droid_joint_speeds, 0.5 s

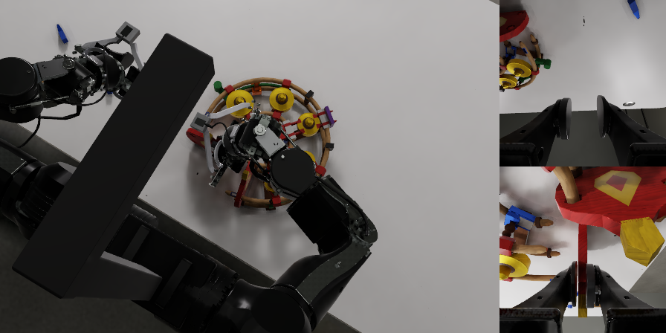R joints 44 8 -75 85 45 27 -60, 242 91 86, -2 48 -87, -100 -4 1, 10. L joints -12 -82 36 124 -78 30 35, 266 273 202, 57 -4 -82, 7 100 0, 32. Camera 38 -107 1193, 18 11 -98, 53 -85 0

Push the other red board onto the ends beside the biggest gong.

[0.00, -0.01, 0.03, -0.03, 0.00, 0.04, 0.00, 1.00, 0.00, 0.00, 0.00, 0.00, 0.00, 0.00, 0.00, 0.62]
